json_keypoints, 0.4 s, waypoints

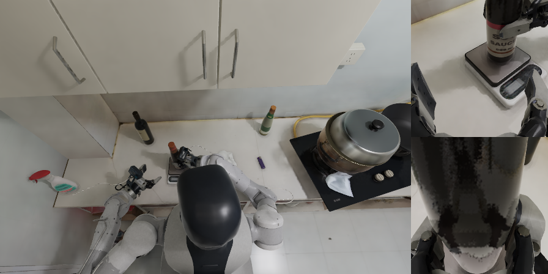R 405 169 124, 31 92 -24, 95 -32 -1, 65. L 324 275 146, 76 -63 -15, -64 -77 1, 103. Camera -102 -12 1220, 50 0 -86, -3 -100 -2
{"right": {"points": [367.7, 58.6, 153.0, 364.3, 182.6, 124.3, 444.8, 155.5, 123.2]}, "left": {"points": [232.5, 350.7, 164.2, 284.5, 227.6, 146.1, 363.0, 322.3, 145.4]}}

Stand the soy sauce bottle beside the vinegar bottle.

{"right": {"points": [404.7, -13.8, 193.2, 428.4, 103.2, 167.7, 469.4, 86.6, 167.8]}, "left": {"points": [232.6, 350.8, 164.2, 284.4, 227.4, 146.0, 363.4, 322.8, 145.4]}}
